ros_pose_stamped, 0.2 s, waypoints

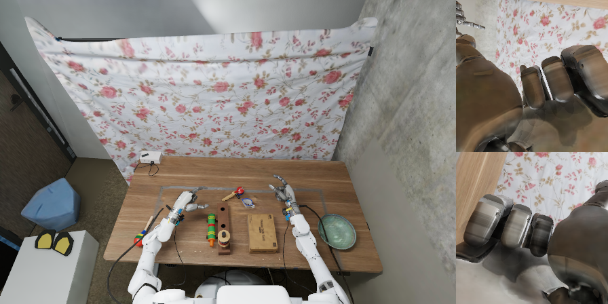R 667 -183 210, 44 89 10, -84 37 39, 95, tips -72 -111 233, -72 -223 232, -29 -144 135, -8 -146 131, 11 -151 124. L 588 178 181, 29 -85 -44, 93 14 35, 80, tips -78 122 224, -82 217 223, -32 151 125, -12 153 123, 9 160 116. Camera -103 62 1332, 67 0 -75, 0 -100 0
right_pose: {position: {x: 0.6668, y: -0.1835, z: 0.2101}, orientation: {x: -0.235, y: 0.628, z: 0.509, w: 0.540}}
right_gripper: {position: 0.0950}
right_thumb: {thumb_x: -0.0723, thumb_y: -0.1107, thumb_z: 0.2333}
right_index: {index_x: -0.0718, index_y: -0.2231, index_z: 0.2321}
right_middle: {middle_x: -0.0290, middle_y: -0.1437, middle_z: 0.1345}
right_ring: {ring_x: -0.0076, ring_y: -0.1460, ring_z: 0.1307}
right_little: {little_x: 0.0112, little_y: -0.1514, little_z: 0.1240}
left_pose: {position: {x: 0.5883, y: 0.1776, z: 0.1810}, orientation: {x: 0.620, y: 0.579, z: -0.216, w: 0.484}}
left_gripper: {position: 0.0795}
left_thumb: {thumb_x: -0.0780, thumb_y: 0.1224, thumb_z: 0.2238}
left_index: {index_x: -0.0817, index_y: 0.2174, index_z: 0.2228}
left_middle: {middle_x: -0.0318, middle_y: 0.1509, middle_z: 0.1254}
left_ring: {ring_x: -0.0119, ring_y: 0.1533, ring_z: 0.1229}
left_little: {little_x: 0.0088, little_y: 0.1602, little_z: 0.1158}

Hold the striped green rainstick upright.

left_pose: {position: {x: 0.5793, y: 0.1784, z: 0.1787}, orientation: {x: 0.669, y: 0.556, z: -0.149, w: 0.470}}
left_gripper: {position: 0.0729}
left_thumb: {thumb_x: -0.0773, thumb_y: 0.1242, thumb_z: 0.2241}
left_index: {index_x: -0.0807, index_y: 0.2151, index_z: 0.2234}
